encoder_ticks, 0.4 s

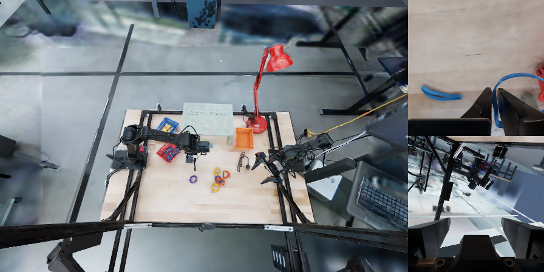R joints 24 5 0 4 -14 -19, -127 -249 198, -59 81 -2, -76 -56 -32, 79. L joints 2 108 81 -60 -14 95, 41 99 100, 24 -4 -97, 9 100 -2, 5. Camera -307 26 1043, 43 0 -90, 1 -100 0
2316,2109,2052,2095,1885,1829,79,2068,3279,2970,1368,1886,3128,5

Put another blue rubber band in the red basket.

2316,2109,2052,2095,1885,1829,79,2107,3025,2678,1422,1894,3279,0
